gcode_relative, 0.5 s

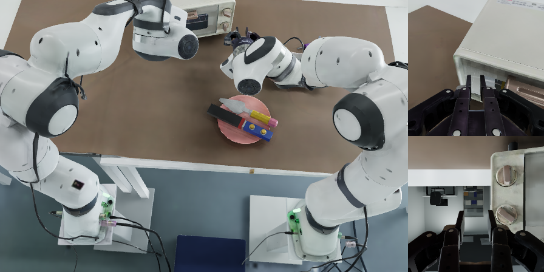R 610 -103 140, 93 3 -37, -3 100 1, 32. L 588 227 165, 68 47 -56, 58 -82 2, 15. Camera -223 -1 1111, 38 1 -92, 7 -100 2

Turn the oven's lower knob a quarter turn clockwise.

T1 G91 G1 X10.9 Y35.5 Z-33.5 A0.0 B0.0 C0.0 S32.1
T2 G91 G1 X-2.1 Y-0.5 Z0.6 A0.0 B0.0 C-0.1 S15.8
